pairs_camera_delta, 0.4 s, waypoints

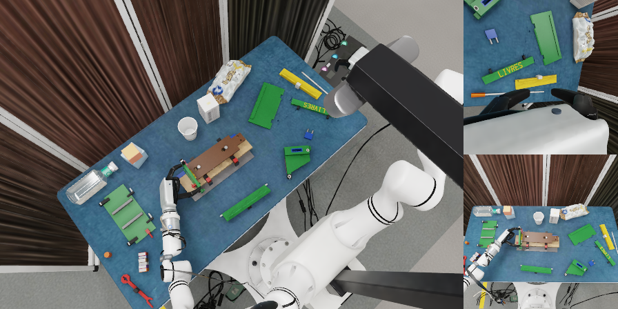R 365 -271 1074, -49 14 86, -67 -69 -27, 29, tips -10 74 129, -9 126 135, -15 88 81, -33 87 76, -52 92 73. L -146 79 1113, 78 -51 37, -61 -75 25, 94, tips -8 45 138, -9 154 146, 6 89 89, 23 90 84, 42 97 82. Camera 1201, 0 -33 -94

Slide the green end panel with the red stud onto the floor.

R: position x=-1 y=+0 z=+0 rotation rx=-0.1 ry=+0.0 rz=+0.0 grip=+3 thumb thumb_x=+0 thumb_y=+1 thumb_z=+0 index index_x=+0 index_y=-1 index_z=+0 | L: position x=-5 y=-6 z=+2 rotation rx=+0.0 ry=+0.0 rz=+0.3 grip=-46 thumb thumb_x=+0 thumb_y=-1 thumb_z=+0 index index_x=+0 index_y=-1 index_z=+0 middle middle_x=+0 middle_y=+0 middle_z=+0
